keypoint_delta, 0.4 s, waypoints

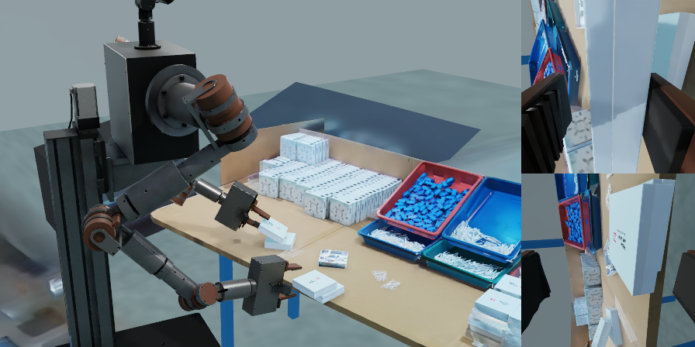R 86 836 1450, 76 22 61, -18 97 -14, 71. L 8 834 1827, 87 45 -19, -44 89 9, 35. Base. Camera 910, 0 34 94, 100 0 0

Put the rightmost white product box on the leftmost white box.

R500500500501495500499504499 L500500500498504499501496498 B500500500
